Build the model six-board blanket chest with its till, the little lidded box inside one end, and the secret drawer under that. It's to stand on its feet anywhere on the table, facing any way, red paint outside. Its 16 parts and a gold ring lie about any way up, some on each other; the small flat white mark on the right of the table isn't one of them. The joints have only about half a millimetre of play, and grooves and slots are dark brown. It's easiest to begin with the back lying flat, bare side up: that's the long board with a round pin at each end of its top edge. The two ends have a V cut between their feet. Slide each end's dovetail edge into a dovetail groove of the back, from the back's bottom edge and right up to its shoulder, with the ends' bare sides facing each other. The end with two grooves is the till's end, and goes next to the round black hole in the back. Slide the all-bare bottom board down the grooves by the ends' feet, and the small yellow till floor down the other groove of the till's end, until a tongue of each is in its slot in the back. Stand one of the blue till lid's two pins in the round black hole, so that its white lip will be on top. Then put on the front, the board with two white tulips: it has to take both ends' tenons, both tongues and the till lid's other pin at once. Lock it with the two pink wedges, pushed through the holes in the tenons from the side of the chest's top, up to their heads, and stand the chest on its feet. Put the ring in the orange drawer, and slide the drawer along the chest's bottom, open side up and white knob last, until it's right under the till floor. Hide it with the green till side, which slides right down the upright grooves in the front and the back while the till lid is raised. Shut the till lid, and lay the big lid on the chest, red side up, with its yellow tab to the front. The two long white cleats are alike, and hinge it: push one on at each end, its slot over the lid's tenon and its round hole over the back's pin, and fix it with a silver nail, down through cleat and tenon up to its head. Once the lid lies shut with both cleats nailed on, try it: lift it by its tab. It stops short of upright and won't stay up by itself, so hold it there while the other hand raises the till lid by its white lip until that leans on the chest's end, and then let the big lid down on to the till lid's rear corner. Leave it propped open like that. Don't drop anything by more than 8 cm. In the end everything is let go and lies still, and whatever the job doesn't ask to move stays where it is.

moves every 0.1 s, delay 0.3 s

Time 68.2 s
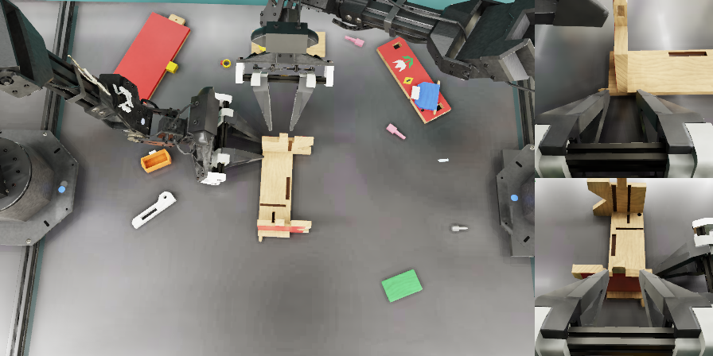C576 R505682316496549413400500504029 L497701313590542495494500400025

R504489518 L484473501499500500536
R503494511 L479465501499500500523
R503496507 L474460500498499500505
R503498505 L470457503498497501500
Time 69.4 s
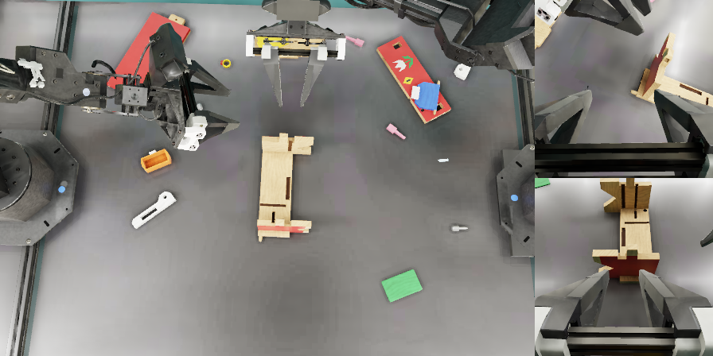C576 R510676322495548413400500506029 L486679326583554515533474409060

R570491481502500500500 L507512538467457504500
R569494485501501499500 L507512531467457504500
R564497487 L507511526468458503500
R548499488 L508510524469457502500
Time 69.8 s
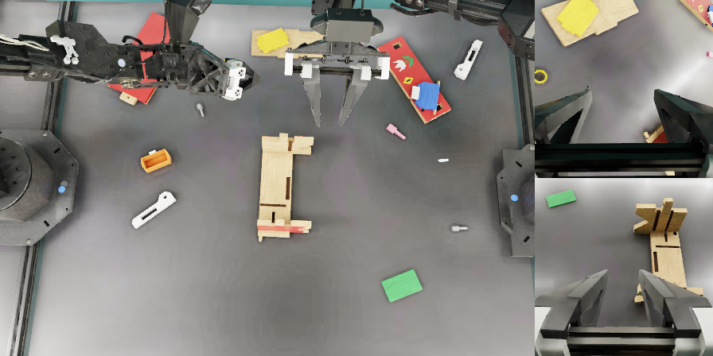C576 R526671312495550413400498504029 L490683342566569531574450455060

R535500489 L509510523470457502500
R520501493 L509508524472455502500
R511500496 L509507525473454502500
R507501499 L508506525476453503500
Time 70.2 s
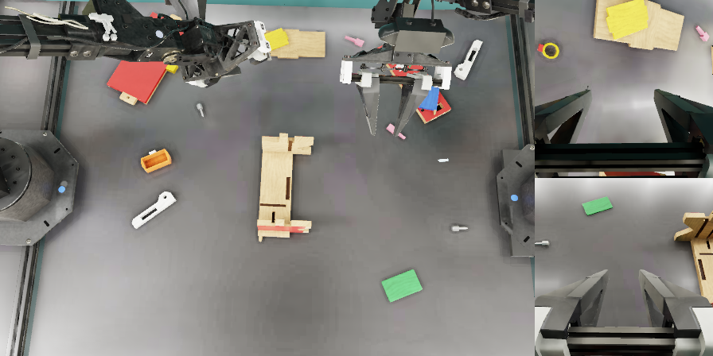C576 R545670308494550414400498506029 L493688349546584529583447520060

R506501499 L507505523477453504500
R505500499 L505504522479452505500
R505500500 L503503520480451505500
R504501500 L501503518482452507500
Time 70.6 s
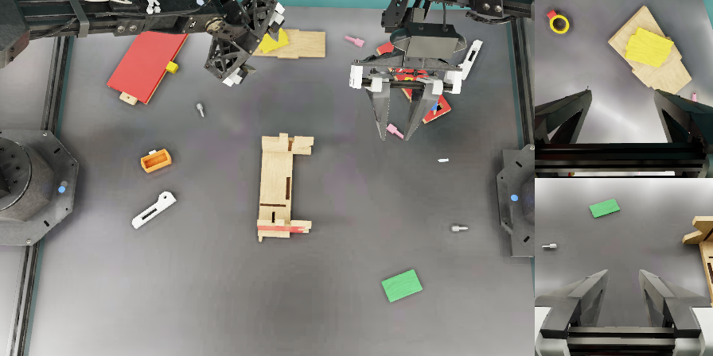C576 R548670306494550414400499506029 L497691355528594521555466577060

R503501500 L500502516484453508500
L498501513487458508500
L497501510489464507500
L497505509493477504500
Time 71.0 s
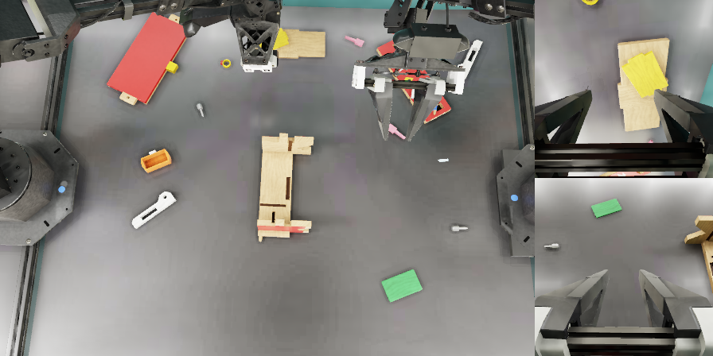C576 R549670306495550414400499506029 L500694359513599511508488599060

L497510507497489502500
L497506507499495501500
L498500505500497500500
L498496506
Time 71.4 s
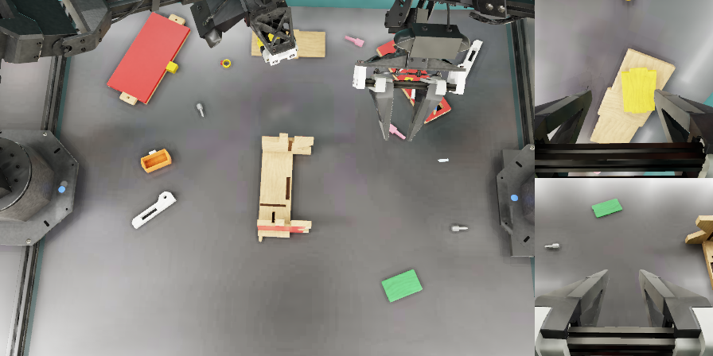C576 R549670306495550414400499506029 L500697362501600501465500594060

L498494506
L497495505
L497495505
L497495505
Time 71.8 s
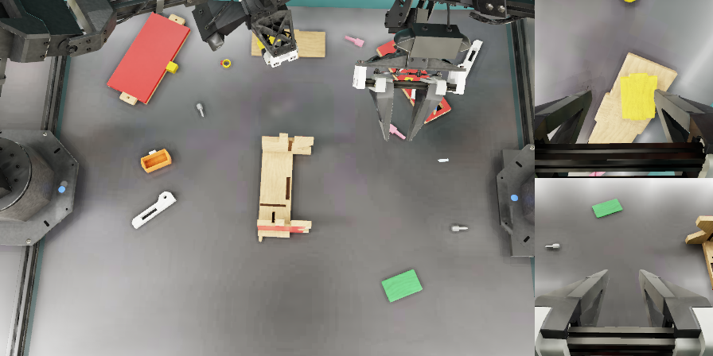C576 R549670306495550414400499505029 L500699362500600500463500593060

L498495504
L500496502
L501496501
L501496500
L501497500
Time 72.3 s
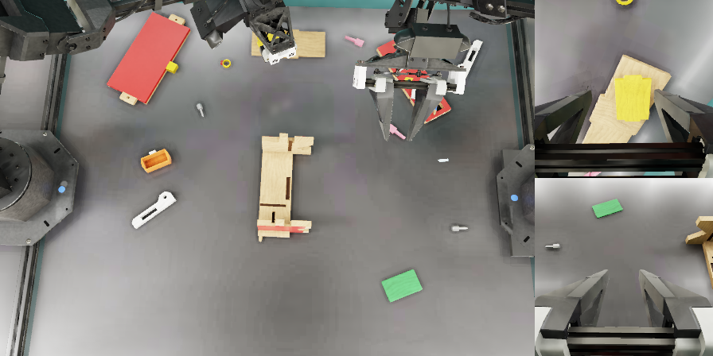C576 R549670306495550414400499505029 L499699363500600500461500592060

L501497500
L501498500
L501498500
L501498500
L501498500
L501498500
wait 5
L499503501
L498505502
L497507503
L497510502
L496513502
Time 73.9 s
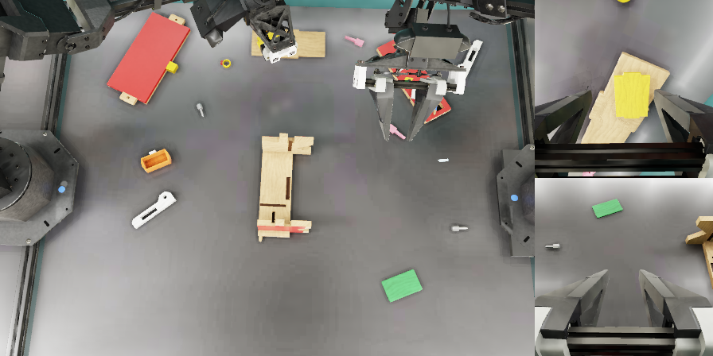C576 R549670306495550414400499505029 L499698363500600500461500592060

L495514501
L494514500
L494513499
L493512499
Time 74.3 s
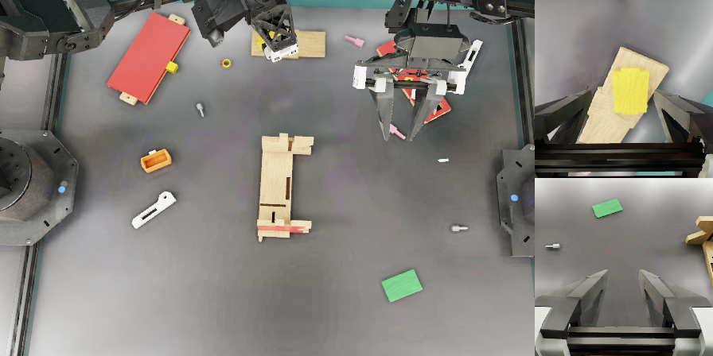C576 R549670306495550414400499505029 L500698364502600502461500592060

L493512499498500502500
L494512499498500502460
L494512500498500502460
L495510500498500502460
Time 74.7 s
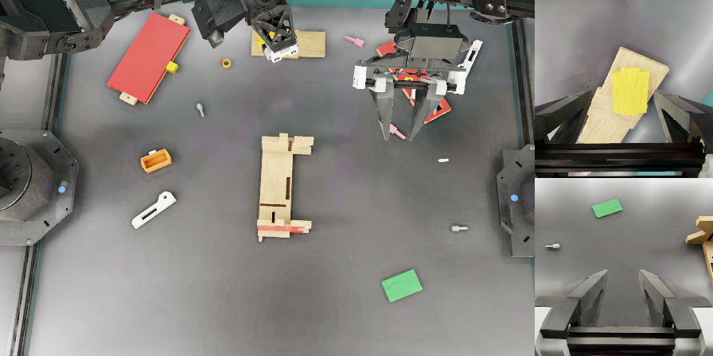C576 R549670306495550414400499505029 L500698364503600502461500592060

L496509499499500502473
L497507498499500502487
L499504499
L500502499
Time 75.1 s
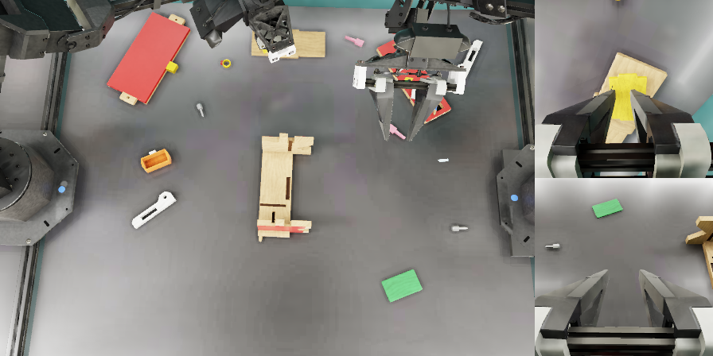C576 R549670306495550414400499505029 L499700364502600501461500592007

hold
hold
hold
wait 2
L500498500
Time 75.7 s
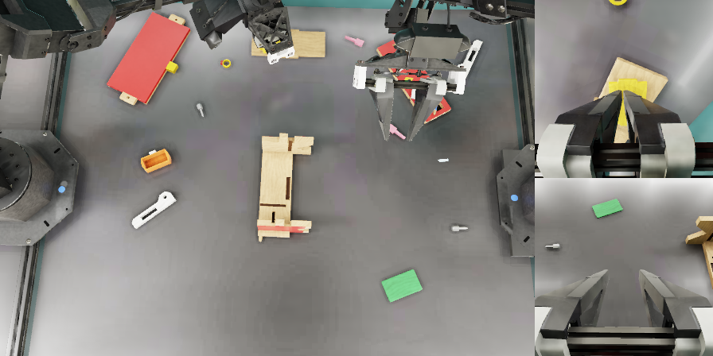C576 R549670306495550414400499505029 L499701364501600500461500592000

L500496499
L500495499500500500540
L501497500501500499540
L502496501501500499540
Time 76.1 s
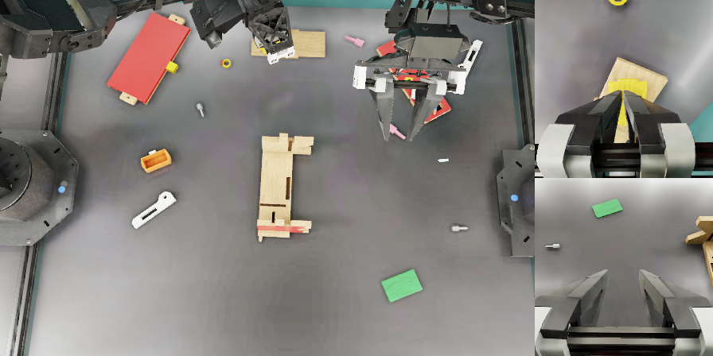C576 R549670306495550414400499505029 L499701364501600500461500592000

L502497499500500499522
L501496501501500499509
L500497503
L500497503
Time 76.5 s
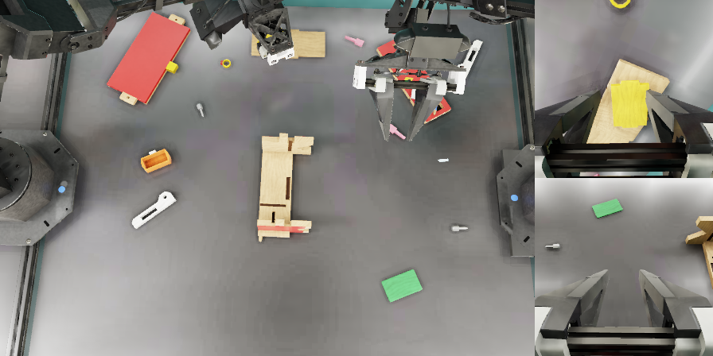C576 R549670306495550414400499505029 L499701363500600499461501592046

L501497501
L501497501
L501496501
L500497501
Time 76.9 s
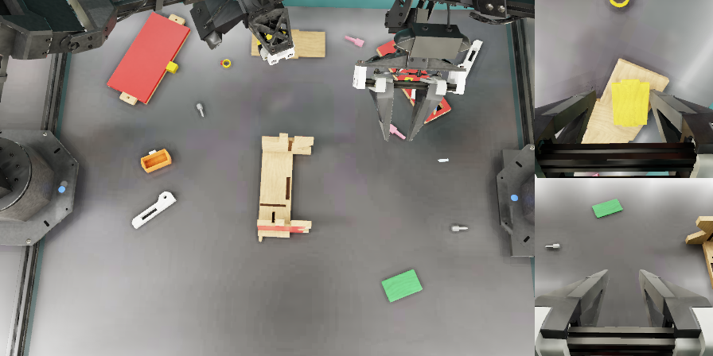C576 R549670306495550414400499505029 L499701364500600500461500592051

L501497500
L500497501
hold
L500498501
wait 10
L499501501
L500503501
L500504501
L500506501
L500505500
L499505499
L499505499
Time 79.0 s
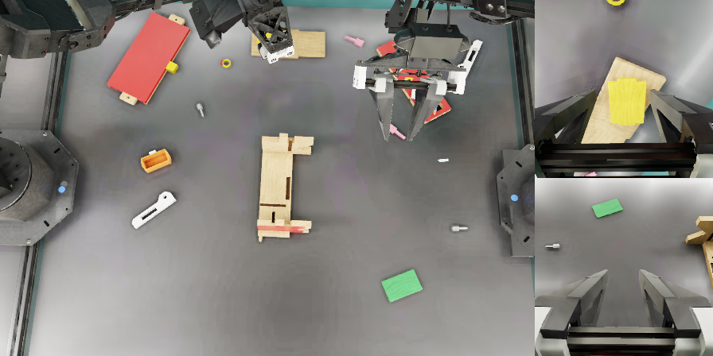C576 R549670306495550414400499505029 L499701365501600501461500592051

L500505499
L500505499
L500504500
L500504500
L500504500
L500504500
L499504499
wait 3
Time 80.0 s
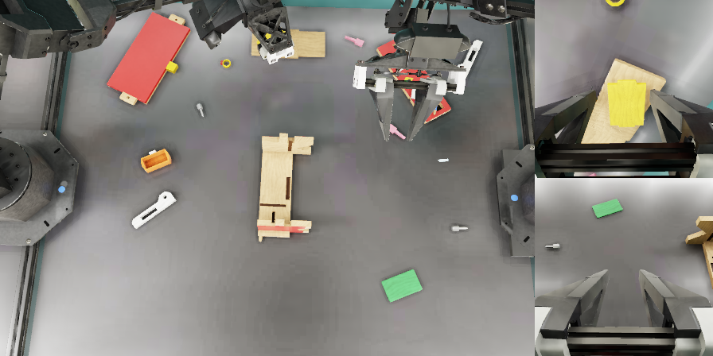C576 R549670306495550414400499505029 L499701365501600501461500592051

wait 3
L500500500
L501501500
hold
hold
L500501500500500500460
L500501500499500500460
L500501499499500500462
L500501500500500500467
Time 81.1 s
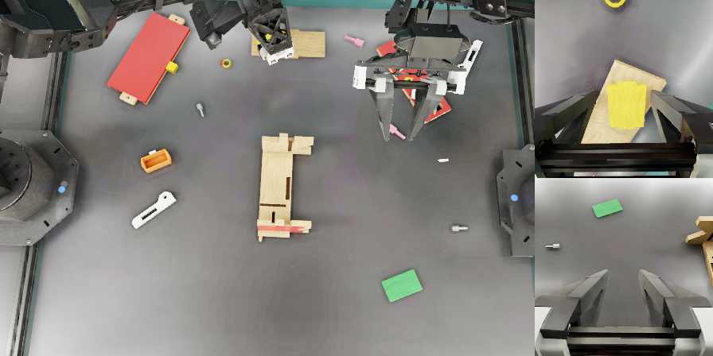C576 R549670306495550414400499505029 L498702365501600500461500592045

L500501500500500500467
L500501500500500500467
hold
hold
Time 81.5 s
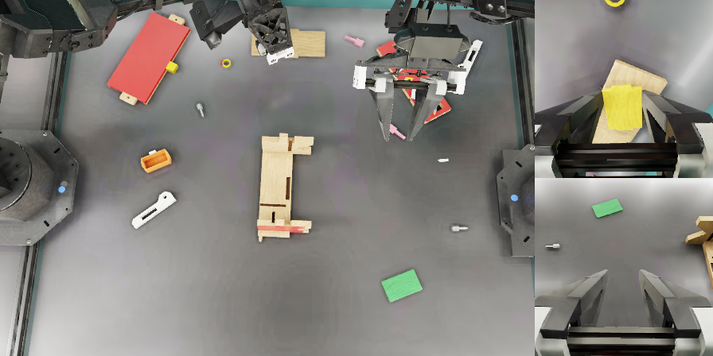C576 R549670306495550414400499505029 L499702365501600500461500592034

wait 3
R486504508503506505490 L500494499
R473507516506511510490 L500489499
R456509533512519517494 L500482494497502498490
R443509546516525522500 L502477490495504496490
R441506558518528522500 L503470485492506494490
R443502565518530521500 L503465482491506492490
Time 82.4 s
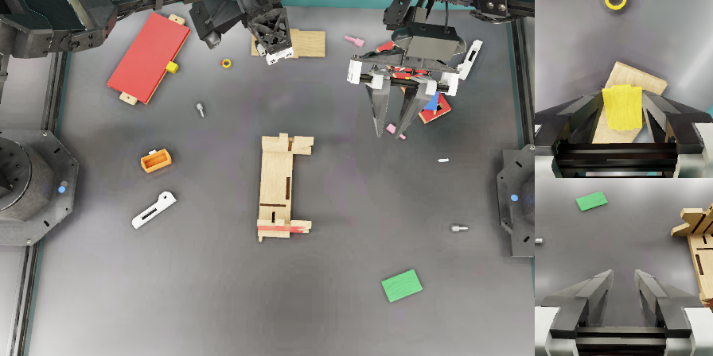C576 R544671309484554417401491513020 L498702364500600499461501592034

R454500561516527517500 L504460469485511486490
R462499556514523513500 L506458457480516481490
R472502534508514508500 L510462447476520470490
R478506515504508504500 L514469440473521462490
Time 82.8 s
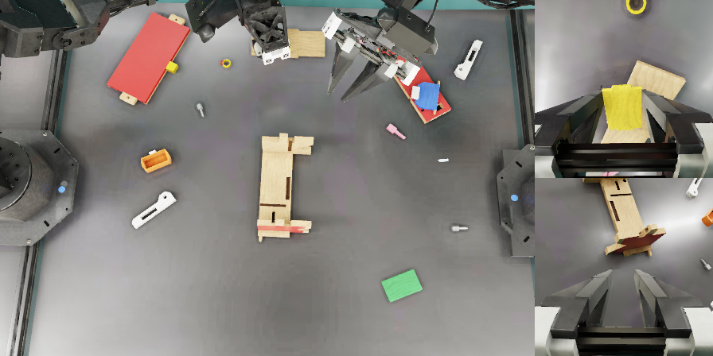C576 R525674328446560441416462538020 L499696358505599487470514594034

R486505505501503502500 L516477449478512455490
R490502500 L517482460482504451490
R493499501 L514486480490494457490
R494498501 L509488495496487465490
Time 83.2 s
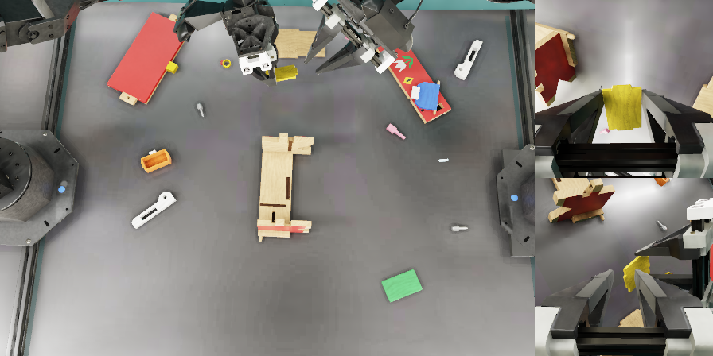C576 R517675339432560457427451547020 L501689339530583454508546588034

R495499500 L504488503499486477490
R495498501 L502490506500488485490
R496500500 L501490505500492492490
R497499500 L501490503500496496490
